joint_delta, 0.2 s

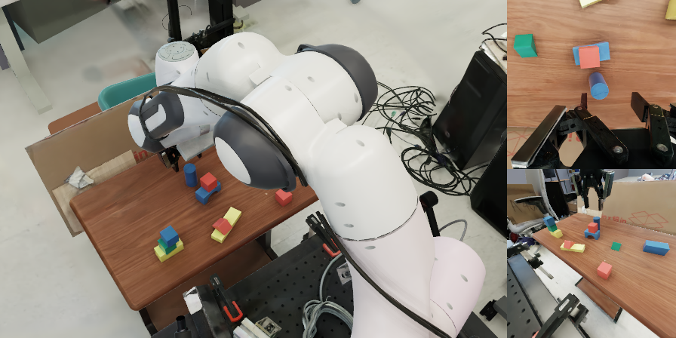R joints 19 33 -14 -111 15 145 -12, 623 65 104, 3 3 -100, -14 99 2, 62. Camera -125 345 1146, 50 -31 -81, -53 -85 0

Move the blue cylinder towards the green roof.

R502530491538488475510501
